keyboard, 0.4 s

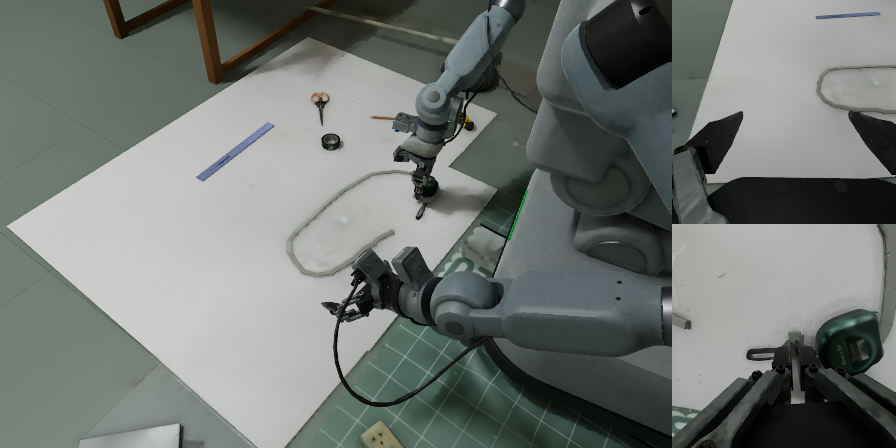R 227 1033 1008, -2 100 -4, 42 4 91, 6. L 11 836 576, -61 60 52, 65 0 76, 101. Camera 1064, 0 75 66, 100 0 0

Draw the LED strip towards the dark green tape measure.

R> a15 f2 w14 e16 l1 x6
